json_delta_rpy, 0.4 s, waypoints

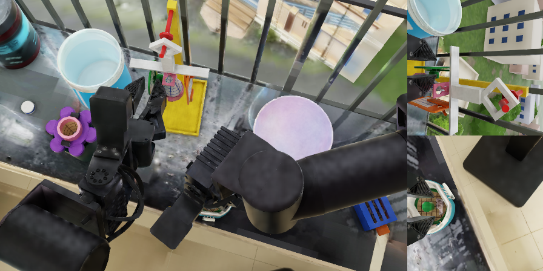R 307 -12 33, 0 0 -100, 78 63 0, 28. L 491 60 168, 80 -34 -50, -37 -93 2, 21. Camera 174 34 891, 28 -6 -96, -21 -98 0

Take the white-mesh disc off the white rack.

{"right": {"position": {"x": 0.0, "y": -0.2, "z": -0.2}}, "left": {"position": {"x": -1.0, "y": 0.0, "z": -1.3}, "rotation": {"roll": -0.3, "pitch": 0.5, "yaw": -0.1}, "grip": 0.00}}
